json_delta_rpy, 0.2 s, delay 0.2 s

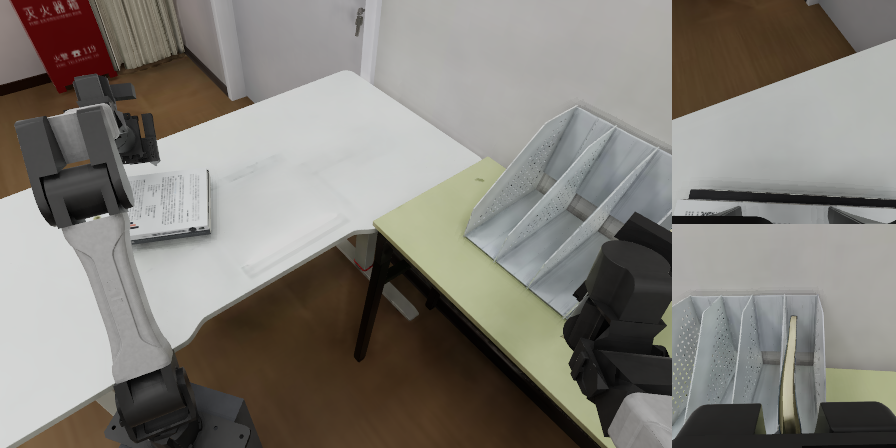R 305 -297 226, 84 -49 -23, -51 -86 -3, 8. L 462 605 81, 60 34 -72, 49 -87 0, 74. Camera -119 -4 716, 64 17 -75, 27 -96 2

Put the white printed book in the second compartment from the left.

{"right": {"position": {"x": 16.3, "y": -15.7, "z": -7.9}, "rotation": {"roll": 0.7, "pitch": 0.1, "yaw": -0.4}, "grip": 0.00}, "left": {"position": {"x": 0.5, "y": -0.1, "z": -14.5}, "rotation": {"roll": 0.1, "pitch": 0.4, "yaw": 0.0}}}
